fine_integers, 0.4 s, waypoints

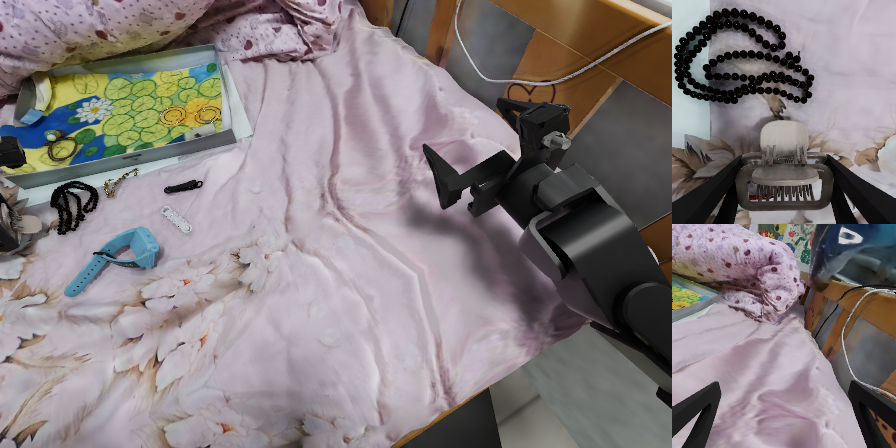R 492 -131 140, 91 42 -5, 41 -85 33, 99. L 410 482 40, 0 -7 -100, -82 -57 4, 62. Base. Camera 218 27 401, 48 0 -87, 0 -100 0
49223,-13071,14029,-20691,-8352,-21186,9926,41021,48195,4043,27281,-14204,446,6157,0,0,0

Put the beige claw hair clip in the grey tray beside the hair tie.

49275,-13129,13968,-20773,-8161,-21167,9925,41314,48164,4467,27256,-14268,593,5082,0,0,0
